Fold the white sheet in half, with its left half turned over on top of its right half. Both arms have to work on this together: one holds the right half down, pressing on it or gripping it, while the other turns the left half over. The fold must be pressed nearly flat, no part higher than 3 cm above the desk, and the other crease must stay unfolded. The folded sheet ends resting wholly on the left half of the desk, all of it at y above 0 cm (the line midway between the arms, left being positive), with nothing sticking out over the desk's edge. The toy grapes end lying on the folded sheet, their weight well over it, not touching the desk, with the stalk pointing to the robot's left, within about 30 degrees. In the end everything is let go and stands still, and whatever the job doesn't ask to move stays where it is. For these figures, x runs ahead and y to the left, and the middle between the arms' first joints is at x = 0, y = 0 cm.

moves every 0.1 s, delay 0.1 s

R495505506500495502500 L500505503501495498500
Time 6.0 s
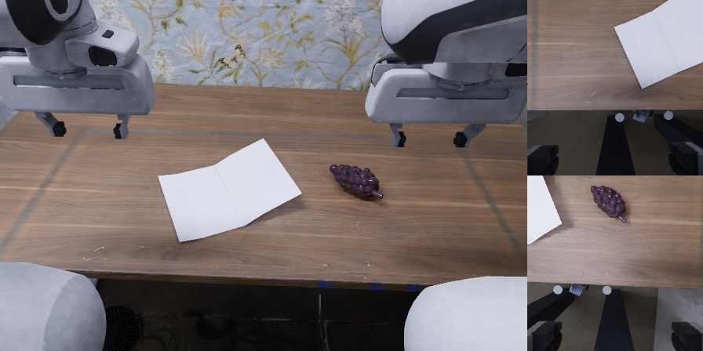C541 R564587370501600498600499501078e564503256 L439588374500600497600500499078e439502261

R489511513499490504500 L500510506502490496500
R478521525498481509500 L500521511504481492500
R469530536497474513500 L500531514505473488500
R464536544497469515500 L499540516503468485500
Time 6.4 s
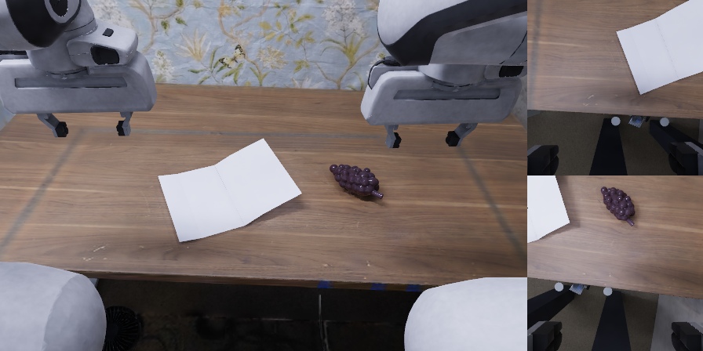C541 R560590374496600499599504516078e565501262 L440590377506600502599494512078e439501263

R463540548497467515500 L498543516502466484500
R464541549497466515500 L497544517500465484500
R464540549498466515500 L497543518499464484500
R465540550500466515500 L498543519497465483500
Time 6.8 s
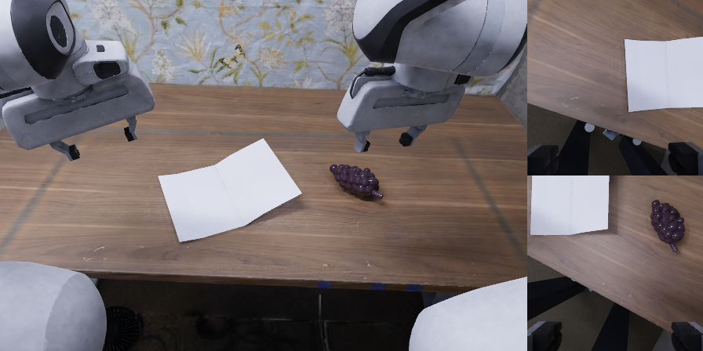C541 R550600385482598494586518548078e568497282 L440601381520598508588478543078e438498272

R465539550501466515500 L498543519496465483500
R465540550503466515500 L499543519494466483500
R465540550504467515500 L500543519493467483500
R465540550506467516500 L500542521491467482500
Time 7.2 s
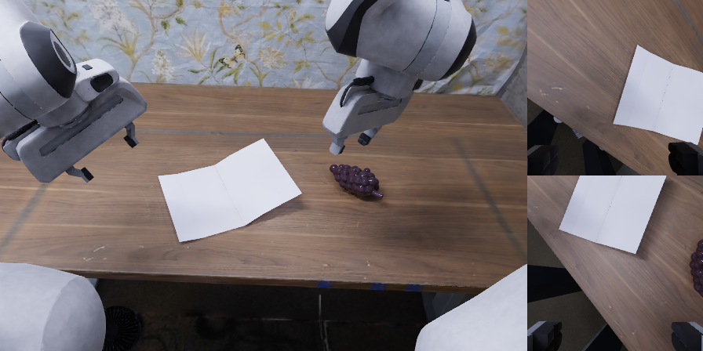C541 R540609397470595488561529574078e564497303 L440612385535593514563466570078e436496285

R465541550507467516500 L499541523491468482500
R465541549508468517500 L498541525490469482500
R464540548508468517500 L497542526490471482500
R463540547508468518500 L496543526488472482500
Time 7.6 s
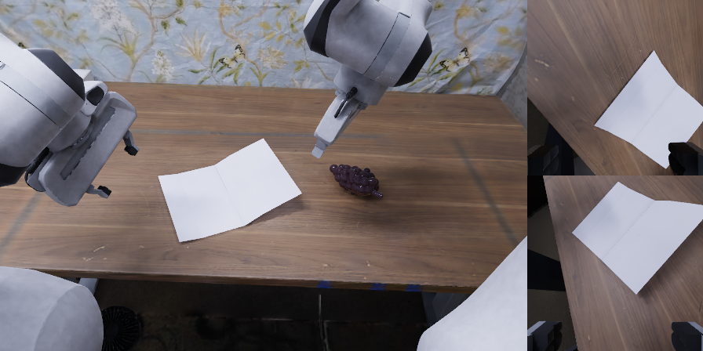C541 R532618408461591486534529590078e558501319 L440621390546587519533463587078e435496299

R463539547509468519500 L497543526487473481500
R464539546510469520500 L498543526486474480500
R465540546510470521500 L498543526486474479500
R467542543511471522500 L499542525485474478500
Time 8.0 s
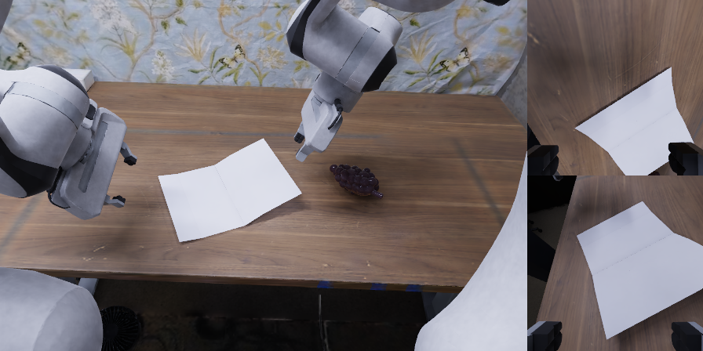C541 R520629421451585480496520598078e553512337 L441632396557578524497472596078e436500318

R468543541512471523500 L500542524484474477500
R473551534511476520500 L504542523484476478500
R477558529509480518500 L507543523485479479500
R483557520506487513500 L512542521488484484500
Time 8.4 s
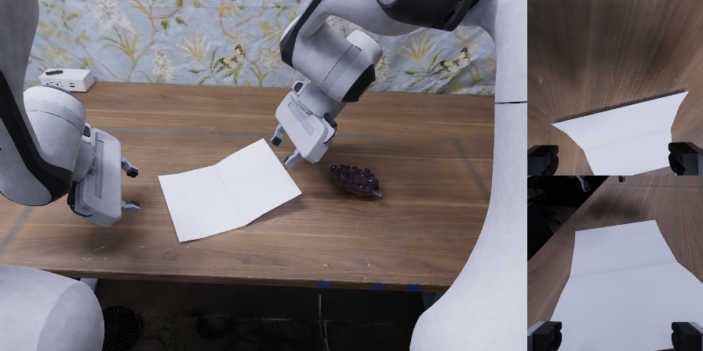C541 R513642430442578476468505595078e553524351 L442642401567569528470490595078e436507333

R488553513503492509500 L517541519491489489500
R491540509501496507500 L516534516494493493500
R493528507501498505500 L515527513496495495500
R494515507501500504500 L509517510498497496500
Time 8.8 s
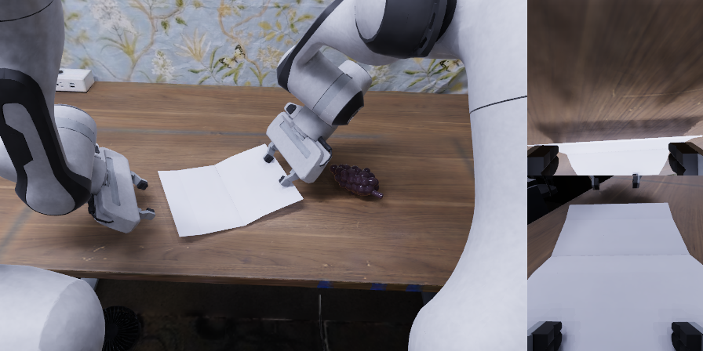C541 R511655432440575473461502592078e553534358 L446652405570566529463499593078e437513343

R495508506501500503500 L504510507499497497500
R496504506 L502505505499498497500
R496503504 L501503504500498498500
R496503503 L501503503500498498500
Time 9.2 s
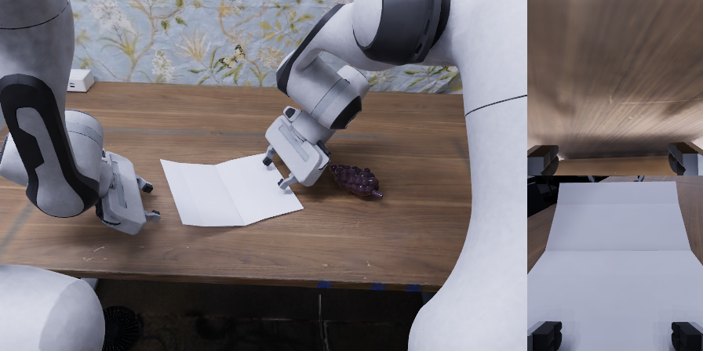C541 R510656433439575473461501592078e553537360 L447654406570565529462500593078e437515345

R496504502 L501503503500498498500
R497504502 L501503502
R498503502 L501503501
R499502501 L500502501
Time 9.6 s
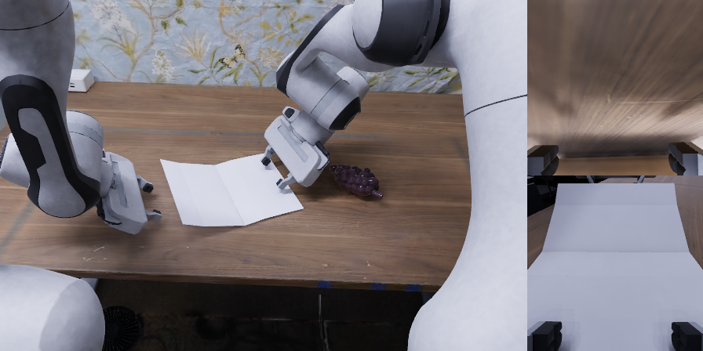C541 R510657433438574474461500592078e553537360 L447654406570565530461500592078e437516346

hold
hold
hold
hold
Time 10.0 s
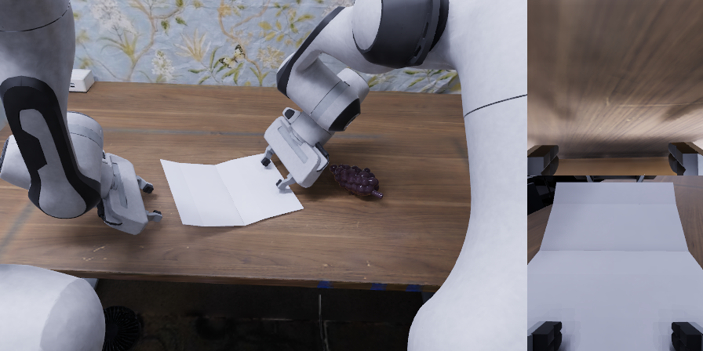C541 R509658434437573474461500592078e553538361 L447654407571564530460501592078e437516346

hold
R501502499
R501505499
R501506499
R501509499
R501510500
R501509501
R501510501
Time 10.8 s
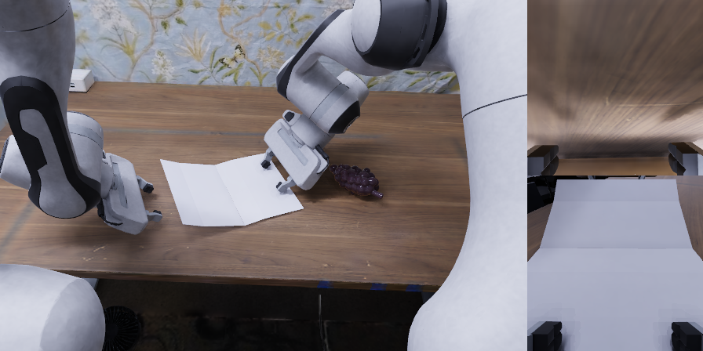C541 R510659433437573473461500592078e553539361 L447654407571564530460501592078e437516346

R501510502
R501509502
R500510502
R501512501501502499500
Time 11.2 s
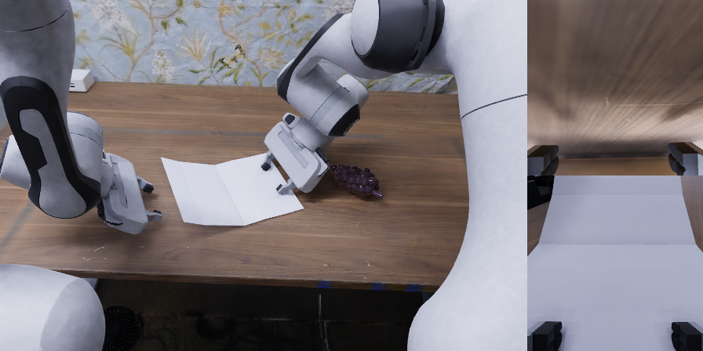C541 R510661433437573473461500592078e554540362 L447654407571564530460501592078e437516346

R501513501
R501515501
R500500500500500500500
hold
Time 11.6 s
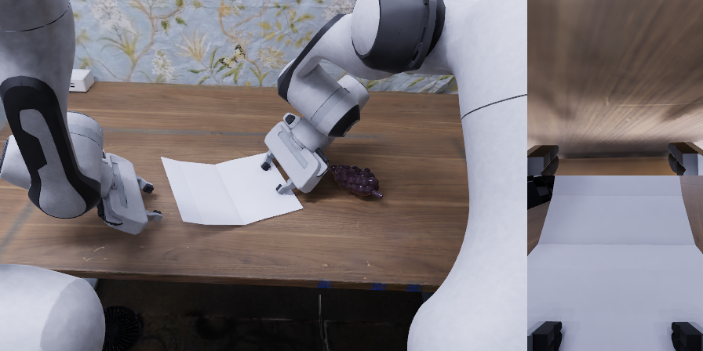C541 R510661433436572474461500592078e554540362 L447654407571564530461500592078e437516346

hold
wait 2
R501502500 L508500503
R501504500 L516500507
R501504500 L531498514499501500500
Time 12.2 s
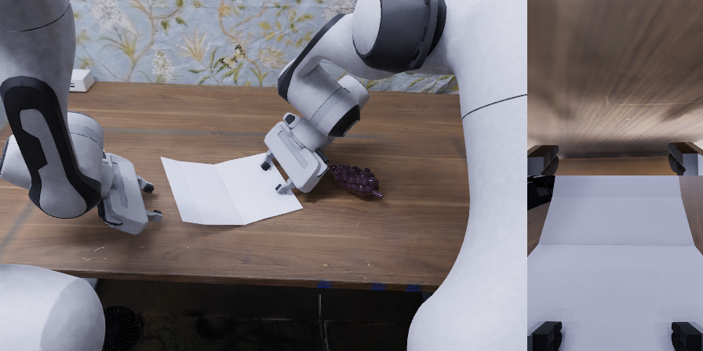C541 R509661433436572474461500592078e554540362 L449654407571564530461501592078e438516346

R501504500 L542497520
R501503500 L545486522
R501503500 L544475522
R501503500 L541466520498499502500
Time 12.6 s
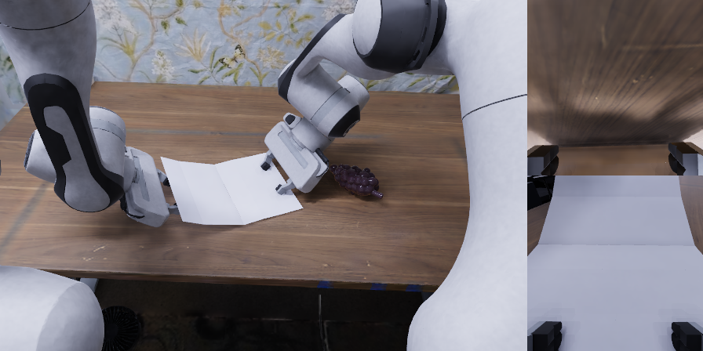C541 R509661433436572474461500592078e554540362 L461651412573562529463500593078e441515345

R501503500 L538460519498499502500
R501503500 L540467519498498503500
R501503500 L544475519498498504500
R501503500 L548492520497498505500
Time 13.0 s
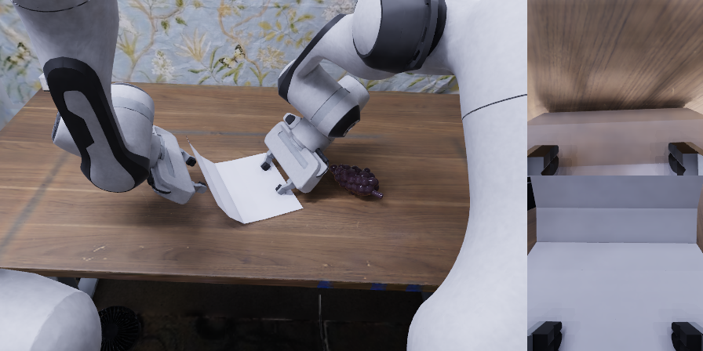C541 R509661433436572474461500592078e554540362 L474641417572563529464500593078e446512341

R501503500 L551504522496498506500
R501503500 L549520522496498507500
R501503500 L547534523495498507500
R501503500 L537546521495498508500
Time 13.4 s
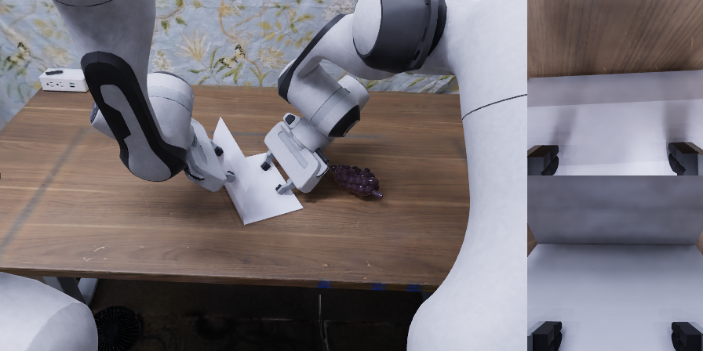C541 R509661433436572473461500592078e554540362 L487640421570566528464499593078e450513341

R501503500 L528553519494497509500
R501503500 L516552516494497510500
R501503500 L509547514495497511500
R501503500 L505538512496497510500
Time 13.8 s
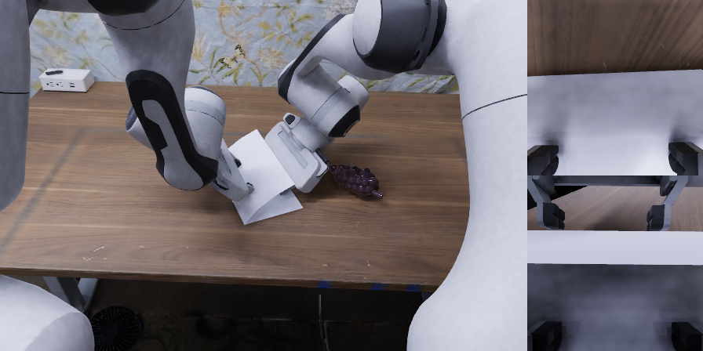C541 R509661433436572473461500592078e554540362 L495651424565572525464500593078e457520348

R501503500 L503530510496498509500
R501503500 L502521509497498507500
R501503500 L502516508497499506500
R501503500 L501511507498499505500
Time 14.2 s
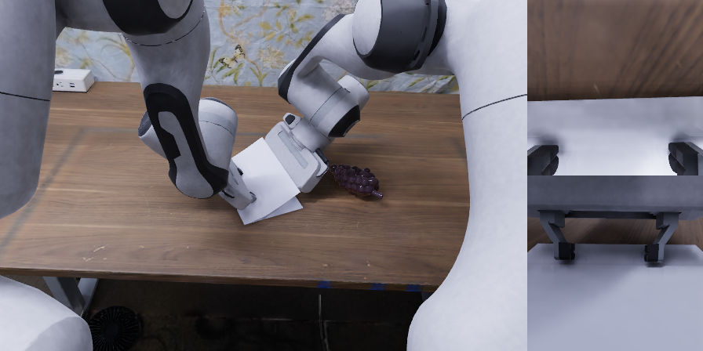C541 R509661433436572473461500592078e554540362 L496659425560576524462500593078e460525352

R501503500 L501509506498499504500
R501503500 L500508505498499504500
R501503500 L500507504498500503500
R501503500 L501507504498500503500
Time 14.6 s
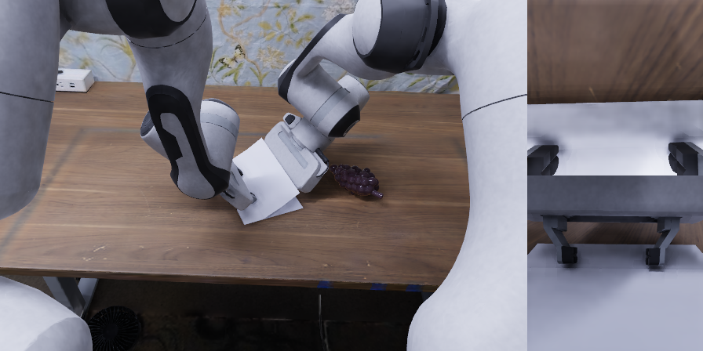C541 R509661433436572473461500592078e554540362 L496659425559577524462500592078e460526352

R501503500 L501507504498500503500
R501503500 L501507504499500503500
R501503500 L501505503
R500503499 L500505502
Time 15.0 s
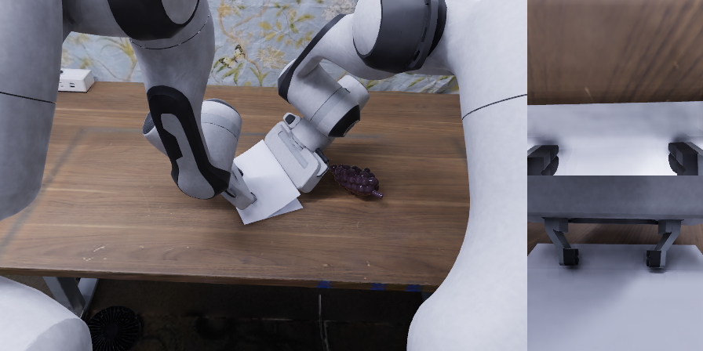C541 R510661433436572474461499592078e554540362 L496660426558578523462501592077e461527352

R500503499 L500505501
R500503498 L500505501
R500503498 L500505501
R508492501 L500505501
R516481504 L500505501
R529458509502500493500 L499505501
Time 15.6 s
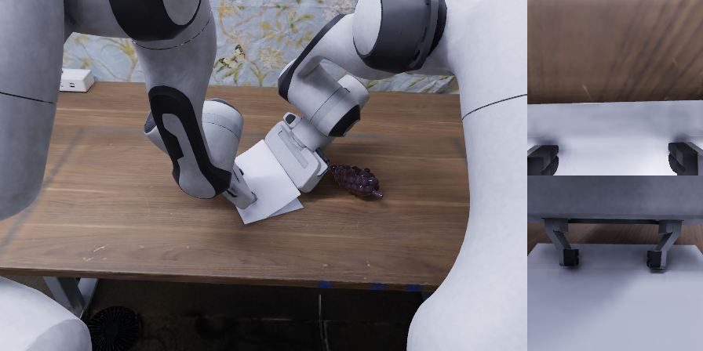C541 R510661434437573474461499592078e555539361 L496660427558578524462500592077e461527352

R539436512504501487500 L498505499
R544418512506504479500 L490502499
R543408507507507474500 L482499498
R539428492504516475500 L467499498
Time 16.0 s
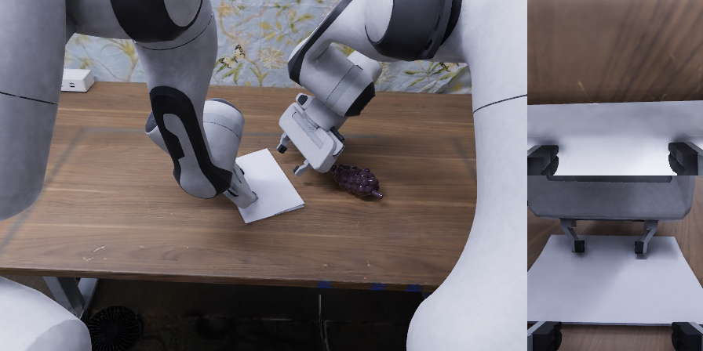C541 R523646442449584480462499593078e556532357 L496660427557579524462500592077e461527353

R536453479501524478500 L453498497
R535477469498530481500 L443498494
R538491465496533483500 L438499490
R539495465495534484500 L437499487
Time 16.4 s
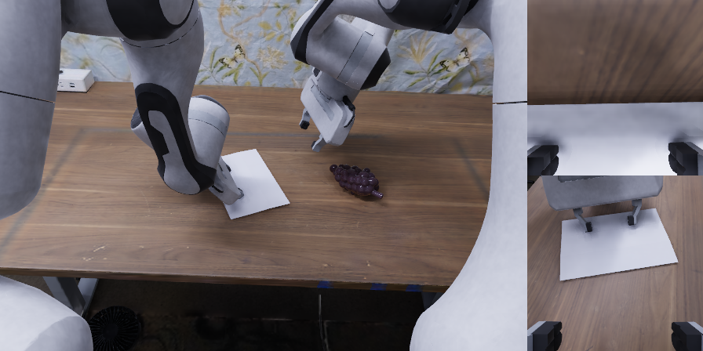C541 R534637441464593492486503599078e554521348 L484660430556579525460500592077e457527353

R539492467495535485500 L439499484
R538489469496535485500 L444499483
R537487470497536485500 L450500482500503498500
R536487469497536485500 L459500482500503498500
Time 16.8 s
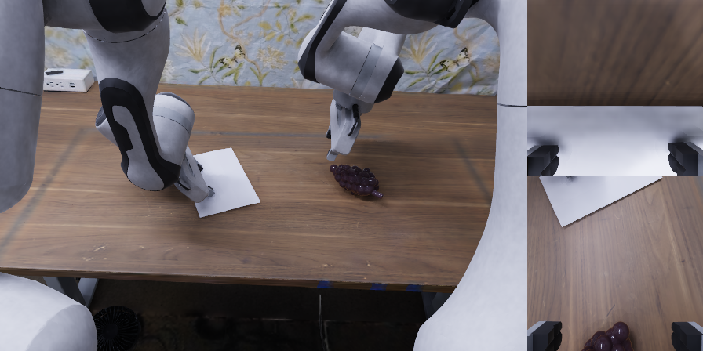C541 R546639436479598498520507598078e552517344 L468660430556579524460500592077e451526354

R535488469497536486500 L466500482500503498500
R532489470497533487500 L474501482
R529489472498531489500 L481501483
R523490475498526491500 L486501483
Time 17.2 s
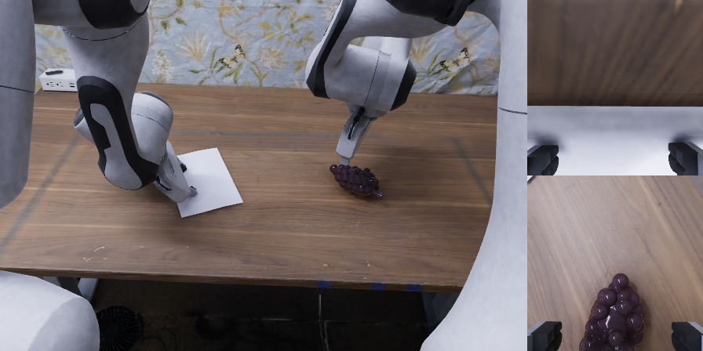C541 R557639432494600500551503586078e550515341 L461660430556579524460500592077e448525354

R519490477499522493500 L490501483
R513490479499517495500 L492501483
R509489481499513497500 L492501483
R504489483500509499500 L492501483
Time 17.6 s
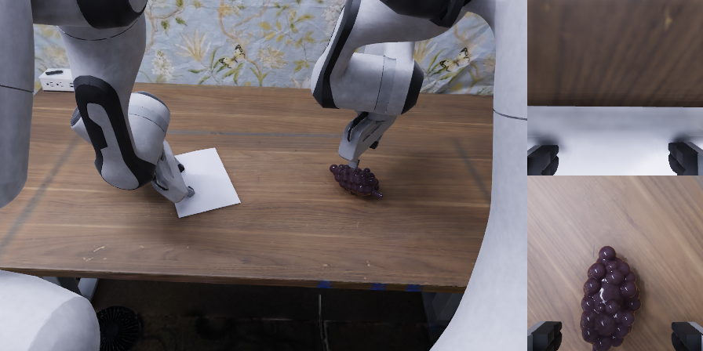C541 R562639429501600499564500577078e549514339 L460660430556579524460500592077e448525354

R502489485500507500500 L492501483
R501489486500505501500 L492501483
R500489486500504501500 L492501483
R500489486500504501500 L492501483
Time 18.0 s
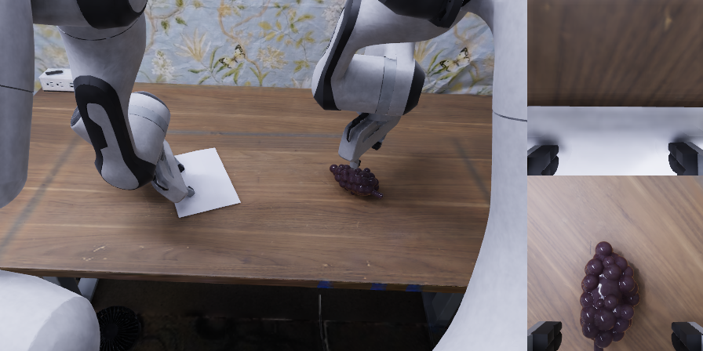C541 R562639429502600500566499575078e549514339 L460660430556579524460500592077e448525354

R500489486500504501500 L492501483
R500490487500503501500 L492501483
R499492490 L492501483
R499495494 L492501483
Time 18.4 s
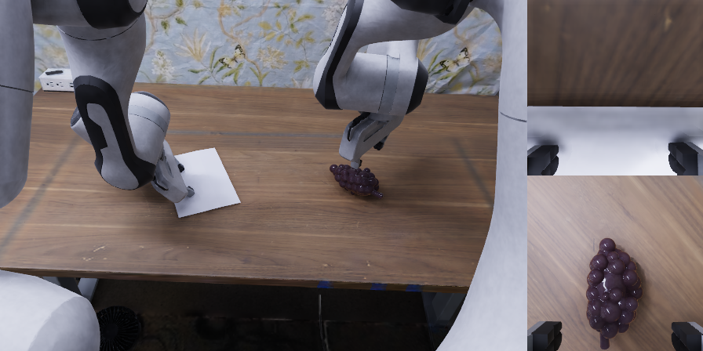C541 R562637426501600500568499573078e549512337 L460660430556579524460500592077e448525354

R500499498 L492501483
L492501483
R501503503 L492501483
R501503503 L492501483
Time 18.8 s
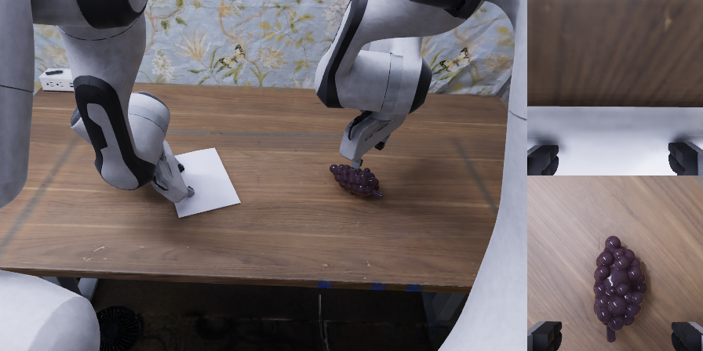C541 R562636425500600500569500573078e550511335 L460660430556579524460500592077e448525354

R501503503 L492501483
R501503503 L492501483
R501503503 L492501483
R501503503 L492501483
R501502503 L492501483
R500502504 L492501483
R500501504 L492501483
R500500504 L492501483
R500500503 L492501483
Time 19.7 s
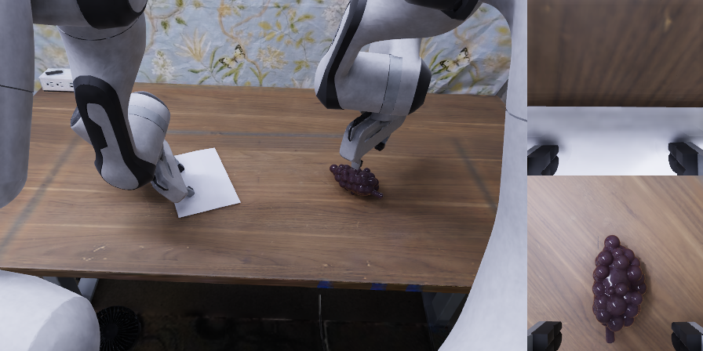C541 R562636425501600500568500573078e550511335 L460660430556579524460500592077e448525354

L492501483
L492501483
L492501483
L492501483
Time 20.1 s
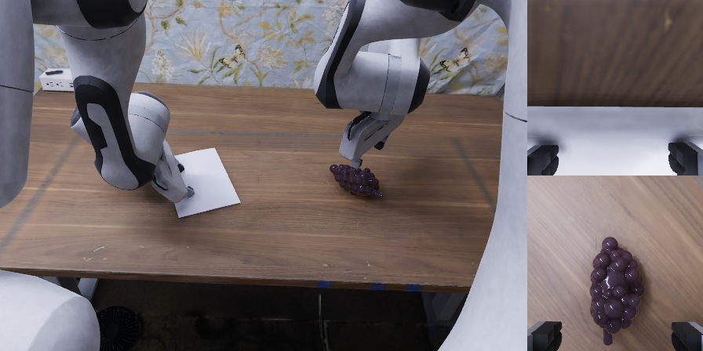C541 R562636426501600500568499573078e549512336 L460660430556579524460500592077e448525354

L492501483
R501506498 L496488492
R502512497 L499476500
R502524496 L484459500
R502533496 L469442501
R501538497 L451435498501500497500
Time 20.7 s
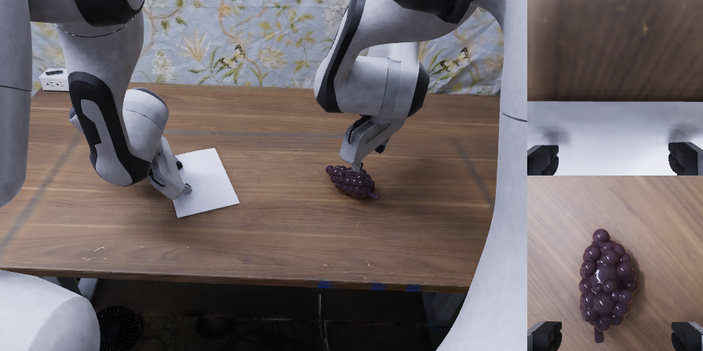C541 R563640425502600499569499573078e549513338 L456655432554581522462500593077e446523352

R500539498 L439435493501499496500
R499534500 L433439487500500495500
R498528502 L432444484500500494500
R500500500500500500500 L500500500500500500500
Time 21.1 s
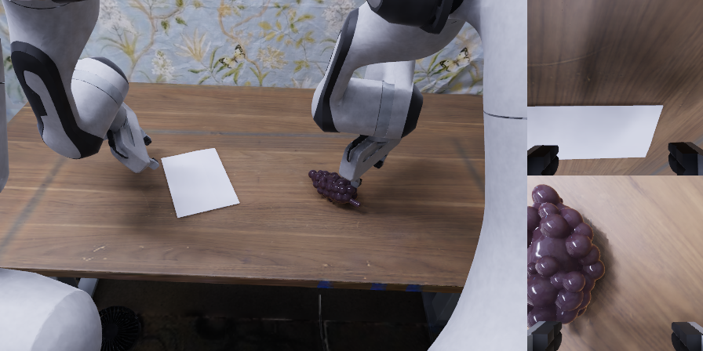C541 R564648424503600498568499573078e548517342 L436640435553581523462499592077e441517347

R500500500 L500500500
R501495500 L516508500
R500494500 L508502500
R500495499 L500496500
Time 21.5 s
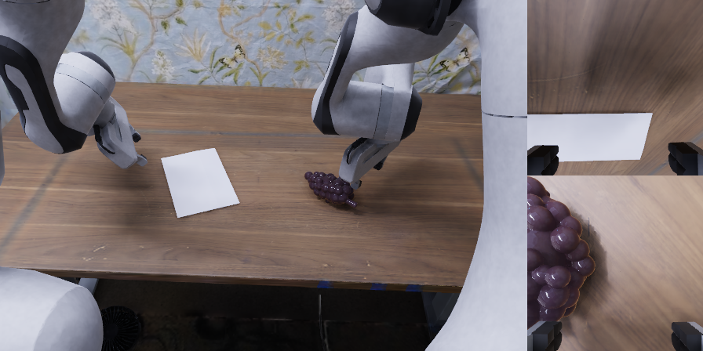C541 R564649424503600498568499573078e548517343 L436642435552582522463499593077e439517347

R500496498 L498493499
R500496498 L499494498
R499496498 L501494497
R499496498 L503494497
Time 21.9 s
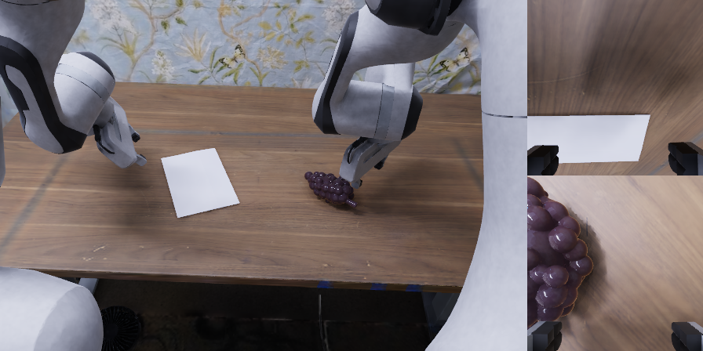C541 R564649424503600499568499573078e548517343 L435641435552582523462499592077e439517347

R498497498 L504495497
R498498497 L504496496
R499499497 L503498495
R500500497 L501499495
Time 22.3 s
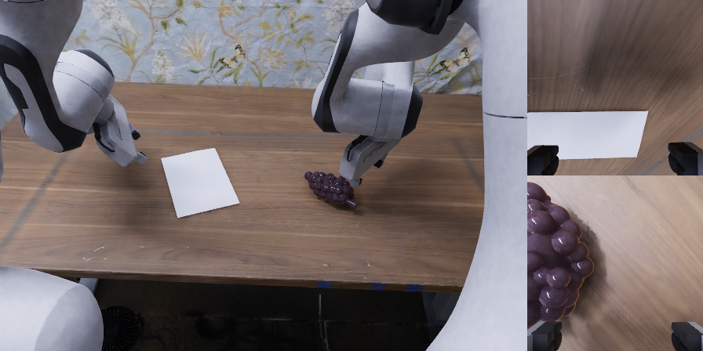C541 R564648425503600499568499573078e548517343 L435640436553582524461498592077e439516347

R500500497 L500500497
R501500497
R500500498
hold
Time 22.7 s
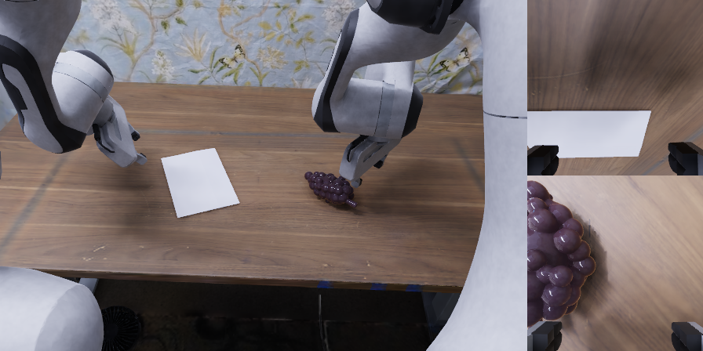C541 R564648424503600498568500573078e549517343 L435640434553581524461499592077e439516346

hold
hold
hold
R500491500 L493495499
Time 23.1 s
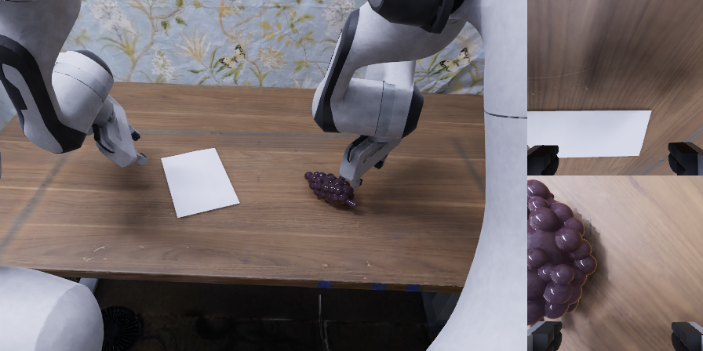C541 R564648424503600498568500573078e549516342 L436640434553581524461498592077e439516346

R500482500501500501500 L485490498500500498500
R488473495 L471479496
R476467490502500503500 L459470494500500497500
R465471485 L454467493500501497500
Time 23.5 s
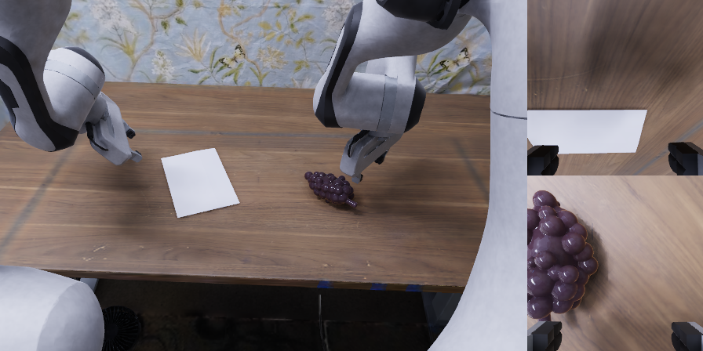C541 R563644424502600499568499573078e549514340 L432637434555580525461499592077e437515345

R459478481 L455467492
R464486481 L464473493499501499500
R471492483 L472479495
R482495488 L482487497498502500500
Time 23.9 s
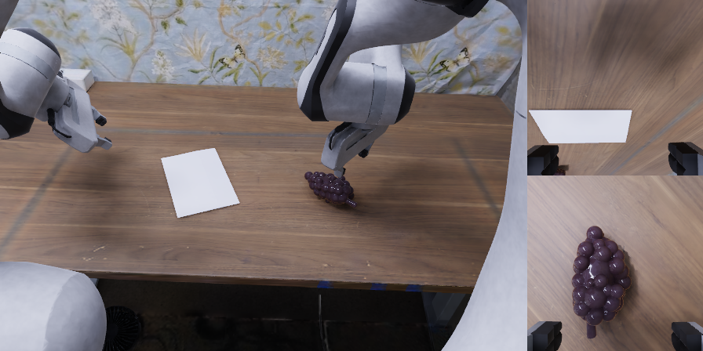C541 R550637419500600500568500574078e549509332 L418627432558577527460498591077e432511340

R489496493 L487492498497502501500
R496497497 L492497500497502501500
L494499501497501502500
L496500501497501502500
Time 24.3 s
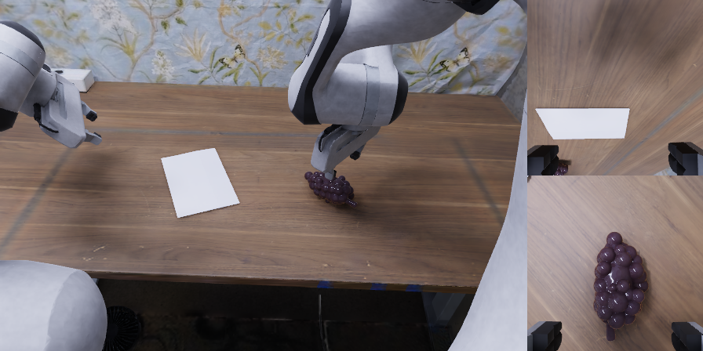C541 R547636416500600499568500574078e548508330 L416624431559576527460499592077e431510338

L496501501497501502500
R501500502 L496501501497501502500
L496501501497501502500
L496500501497501502500
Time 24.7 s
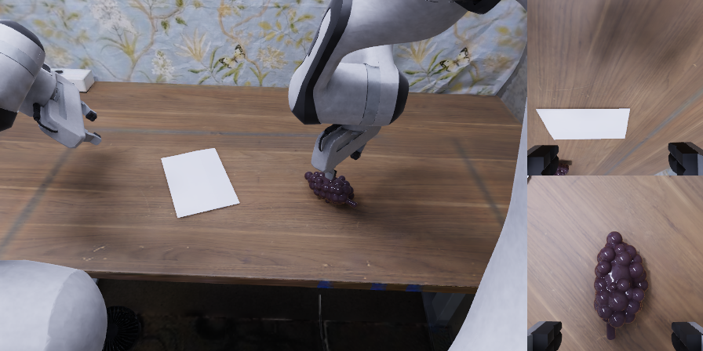C541 R547636416500600499568500573078e548508330 L415624431559576526461499592077e431510338

L497501502
L499501502
L500502502
L501503501
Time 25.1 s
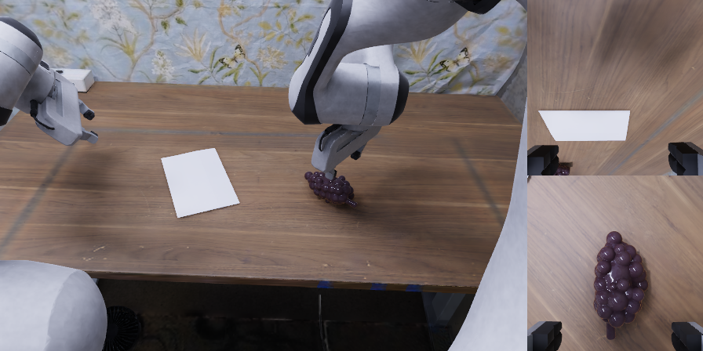C541 R547636416500600499568500573078e548508330 L414624431558577524461500592077e431510338

L501504501
L500503501
L499502501
hold
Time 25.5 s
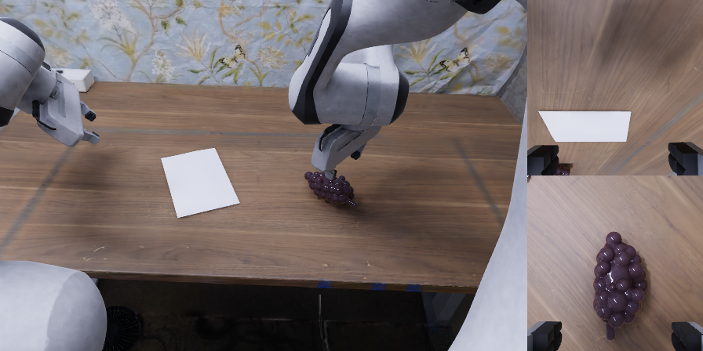C541 R547636417500600500568500573078e548508330 L415625431558578524462501592077e431511339

hold
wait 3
R500507501
R500513501
R500525502499501500500
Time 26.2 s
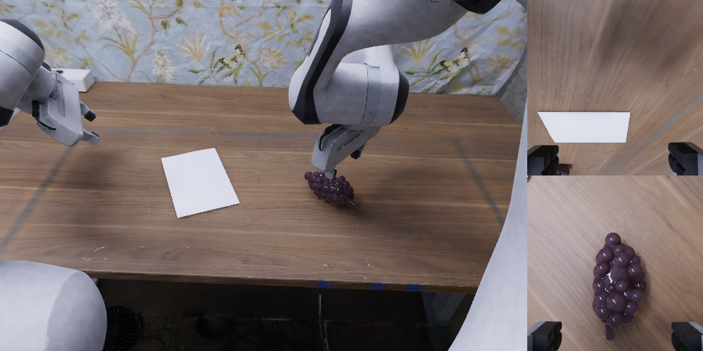C541 R547636417500600500568500573078e548508331 L414625432558578524461501592077e431511339

R500537502
R499543503
R499545504
R498540505
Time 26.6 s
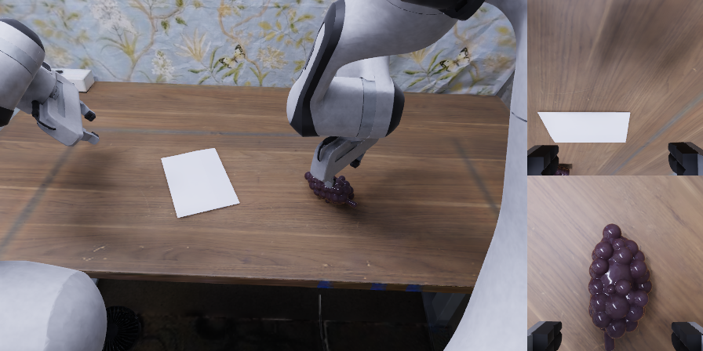C541 R548645416502600500569499572078e546511335 L414625432558578524461501592077e431511339

R498534506
R498527507
R498521507
R498516507
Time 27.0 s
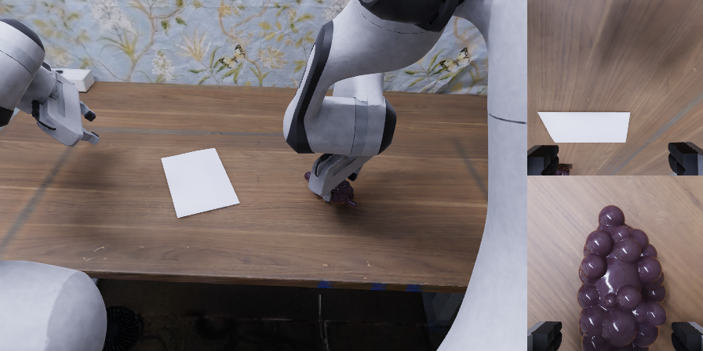C541 R548652416502600499569499572078e545515339 L414625432558578524461501592077e431511339

R498513506
R497510505
R497508505
R497507505
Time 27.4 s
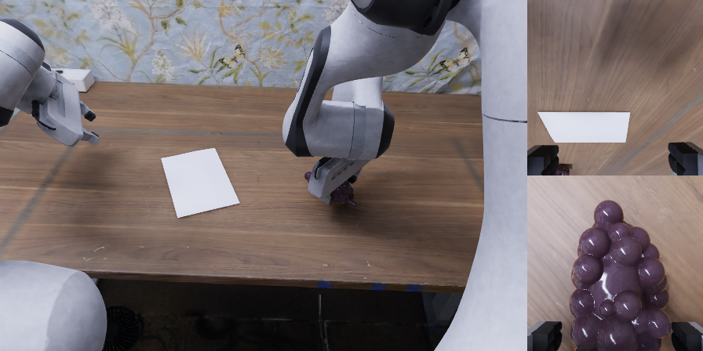C541 R548653416502600499569499572078e544517341 L414625432558578524461501592077e431511339

R498507504
R498507504
R499507503
R499505503
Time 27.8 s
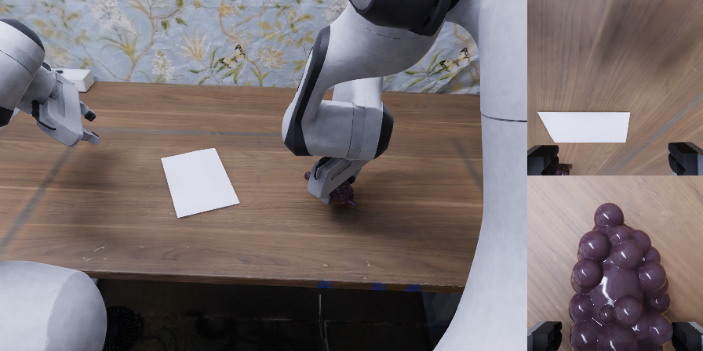C541 R548654417501600499569500573078e544517342 L414625432558578524461501592077e431511339

R499503502
hold
hold
hold
